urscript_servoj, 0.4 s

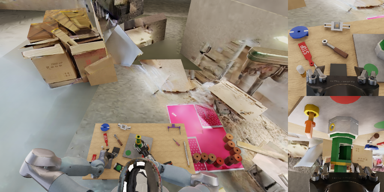R joints -30 51 -50 102 -138 -4 -38, 503 16 471, 86 44 -27, -47 88 -6, 51. L joints 139 30 -56 -121 -95 -18 -37, 434 229 451, 68 -18 -71, -26 -97 0, 76. Camera -59 1 1676, 68 -3 -74, -1 -100 2
servoj([-0.5234, 0.8937, -0.8763, 1.7837, -2.4078, -0.0707, -0.6619]) # right
rq_move(130) # right
servoj([2.4252, 0.5288, -0.9702, -2.1113, -1.6645, -0.3163, -0.6516]) # left
rq_move(69) # left

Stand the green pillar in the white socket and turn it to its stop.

servoj([-0.5232, 0.8905, -0.8780, 1.7850, -2.4055, -0.0649, -0.6572]) # right
rq_move(93) # right
rq_move(68) # left
